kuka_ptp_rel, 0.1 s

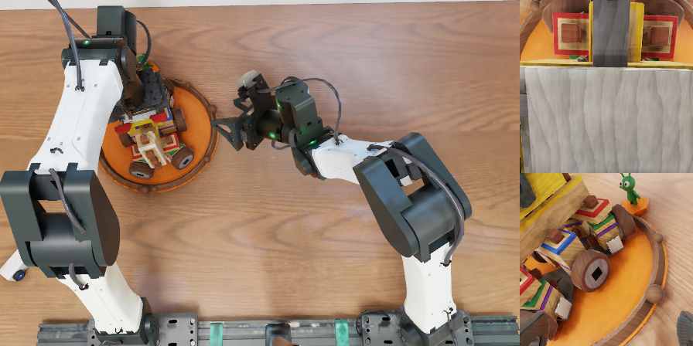R joints 31 124 64 34 -30 8, 421 96 93, 42 83 -37, 77 -54 -34, 75. L joints -2 112 93 -59 -4 -17, 418 265 138, 22 8 -97, 30 -95 -1, 72. Camera 23 33 887, 32 0 -95, -1 -100 0

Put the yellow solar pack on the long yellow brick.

L: PTP_REL {A1 0.00, A2 -0.01, A3 0.06, A4 -0.02, A5 0.00, A6 0.00}
L: GRIP(31.0)
